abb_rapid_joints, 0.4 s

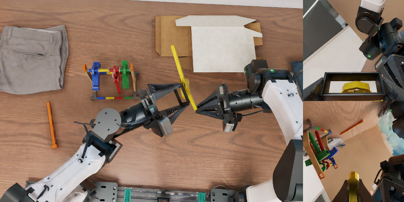R joints 3 100 68 -73 -66 102, 256 -86 192, -14 91 -39, -89 5 44, 10. L joints -33 69 25 54 30 36, 255 -15 300, 45 -88 13, -63 -42 -65, 58. Camera 48 39 921, 29 2 -96, 6 -100 0
T_ROB_R: MoveAbsJ [3.1,99.7,67.7,-73.4,-66.2,102.2], vmax, fine, tool0;
T_ROB_R: g_MoveTo 10.2;
T_ROB_L: MoveAbsJ [-33.4,69.0,24.6,53.9,30.2,35.8], vmax, fine, tool0;
T_ROB_L: g_MoveTo 57.6;

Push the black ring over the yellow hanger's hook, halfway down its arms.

T_ROB_R: g_MoveTo 0.0;
T_ROB_L: MoveAbsJ [-32.1,74.7,25.5,58.5,33.1,35.0], vmax, fine, tool0;
T_ROB_L: g_MoveTo 47.2;
